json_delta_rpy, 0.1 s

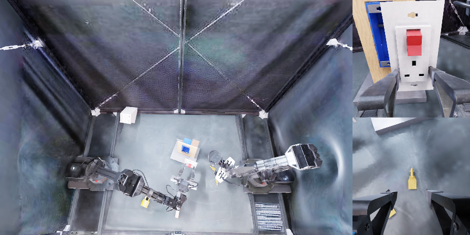R 29 -231 47, 24 30 -92, 78 -62 0, 42. L 29 -59 108, 94 -34 1, -34 -94 0, 42. Camera -219 18 1251, 44 0 -90, 2 -100 1

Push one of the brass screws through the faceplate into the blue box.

{"right": {"grip": 0.71}, "left": {"position": {"x": 6.2, "y": 9.3, "z": 0.5}, "rotation": {"roll": 0.0, "pitch": 0.2, "yaw": -0.1}, "grip": 0.01}}
